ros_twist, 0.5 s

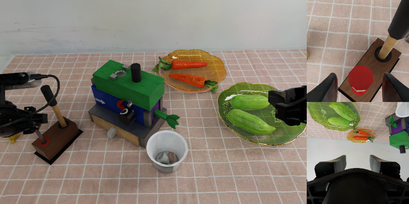R 276 -204 272, 84 13 -53, -16 99 0, 51. L 338 317 146, 64 5 -77, 8 -100 0, 41. Camera 13 19 529, 70 1 -71, -1 -100 -3

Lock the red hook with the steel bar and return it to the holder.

right_twist: {linear: {x: 0.000, y: 0.000, z: 0.000}, angular: {x: 0.00, y: 0.00, z: 0.00}}
right_gripper: {position: 0.052}
left_twist: {linear: {x: 0.013, y: 0.000, z: -0.014}, angular: {x: 0.00, y: 0.00, z: 0.00}}
left_gripper: {position: 0.042}
